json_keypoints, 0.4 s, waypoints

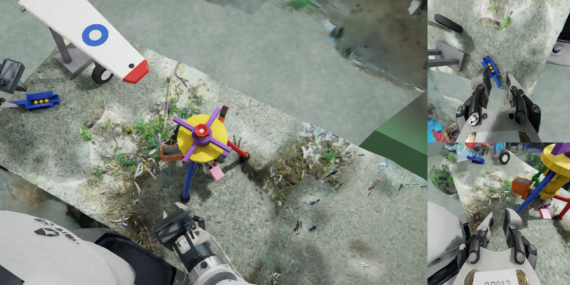R 265 -60 105, 46 82 -35, 87 -49 0, 21. L 320 395 117, 21 -43 -88, -96 -24 -11, 32. Camera 176 -213 956, 30 17 -94, 48 -88 0
{"right": {"points": [210.6, -158.0, 146.1, 247.6, -49.7, 104.6, 283.0, -69.4, 104.6]}, "left": {"points": [294.2, 446.7, 222.2, 294.4, 388.7, 113.9, 344.7, 401.4, 119.8]}}

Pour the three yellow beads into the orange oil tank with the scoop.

{"right": {"points": [210.8, -158.3, 146.0, 247.4, -49.9, 104.5, 283.6, -70.0, 104.5]}, "left": {"points": [269.6, 520.2, 165.5, 285.5, 457.2, 61.4, 326.4, 487.8, 61.7]}}
